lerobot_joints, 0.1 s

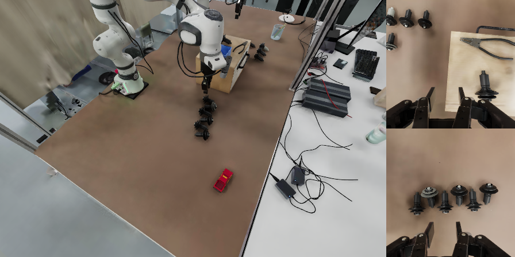R joints -3 7 4 -119 0 124 -10, 560 -513 231, -1 -1 -100, 20 -98 0, 41. L joints -36 17 -9 -88 2 105 -52, 478 82 345, -1 -2 -100, 14 -99 2, 42. Camera 845 -1142 858, -29 49 -82, 87 49 -2
{"right_j1.pos": -2.7, "right_j2.pos": 6.6, "right_j3.pos": 3.8, "right_j4.pos": -118.8, "right_j5.pos": -0.4, "right_j6.pos": 123.9, "right_j7.pos": -9.6, "right_grip.pos": 47, "left_j1.pos": -35.6, "left_j2.pos": 17.5, "left_j3.pos": -9.2, "left_j4.pos": -88.4, "left_j5.pos": 1.8, "left_j6.pos": 104.9, "left_j7.pos": -51.8, "left_grip.pos": 48}

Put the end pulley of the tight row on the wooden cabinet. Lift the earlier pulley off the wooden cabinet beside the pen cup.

{"right_j1.pos": -7.1, "right_j2.pos": 14.2, "right_j3.pos": 0.8, "right_j4.pos": -115.9, "right_j5.pos": -0.1, "right_j6.pos": 129.6, "right_j7.pos": -18.2, "right_grip.pos": 48, "left_j1.pos": -41.0, "left_j2.pos": 28.9, "left_j3.pos": -9.7, "left_j4.pos": -70.5, "left_j5.pos": 4.7, "left_j6.pos": 97.3, "left_j7.pos": -59.8, "left_grip.pos": 48}
